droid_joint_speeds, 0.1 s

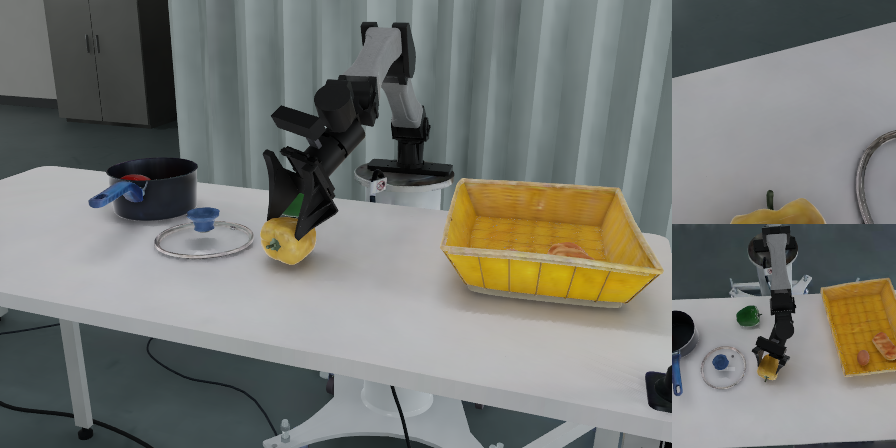R joints -1 141 118 -16 25 14, 627 -77 61, 70 -44 -56, -49 -87 7, 64. Camera 1599 301 441, -90 -27 -34, -29 96 0

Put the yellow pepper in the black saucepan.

[-0.01, -0.01, 0.01, -0.01, 0.00, 0.02, 0.22]
